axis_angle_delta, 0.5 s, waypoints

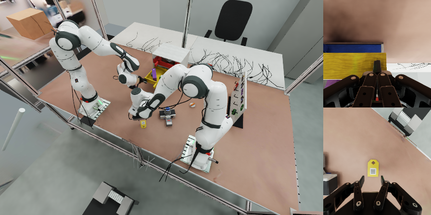R 20 7 59, 0 0 -100, -57 82 0, 59. L 375 172 149, 77 -4 -64, 5 100 0, 0. Camera -466 -403 1069, 53 25 -81, 43 -90 0

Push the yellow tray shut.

right position: 0.0 0.0 0.0; rotation: 0.55 0.73 -0.40 0.1; gripper: 5.9
left position: 9.0 -1.4 -0.7; rotation: 0.21 0.97 -0.13 0.5; gripper: 0.0
